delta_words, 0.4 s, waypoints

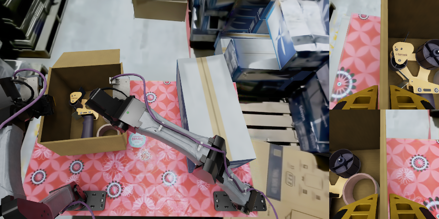R -137 638 339, -14 69 71, 99 9 11, 7. L -404 639 330, -3 76 64, 99 -6 12, 7. Camera 850, 2 90 43, 100 -2 0

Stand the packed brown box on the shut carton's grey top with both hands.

R right 113 up 102 near 34 cw 3 tipright 2 close 7 L right 113 up 99 near 20 tipaway 1 cw 2 tipright 4 close 7
